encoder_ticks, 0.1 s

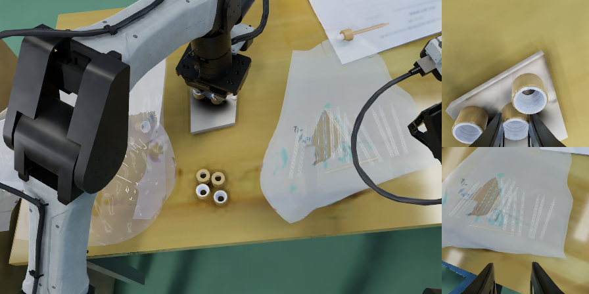R joints -3 61 62 -66 -15 -29, 238 -218 194, 41 25 -88, 49 -87 -1, 28. L joints -28 127 100 -65 0 -6, 372 54 31, -1 1 -100, -38 -93 0, 20. Camera 0 1 700, 38 6 -92, 3 -100 -5
2016,2744,2750,1298,1873,1718,28,1733,3489,3191,1312,2047,1983,20

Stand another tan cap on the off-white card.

2016,2744,2750,1298,1873,1718,28,1732,3491,3192,1306,2045,1982,35
